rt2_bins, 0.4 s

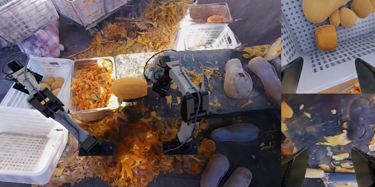R 326 -158 376, 4 27 -96, 96 -27 -4, 69. L 379 684 355, 25 53 -81, 94 -32 9, 87. Camera -148 -10 1193, 49 -1 -87, -1 -100 0

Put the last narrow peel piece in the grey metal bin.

0 129 91 106 114 131 139 50 128 128 128 128 128 128 0
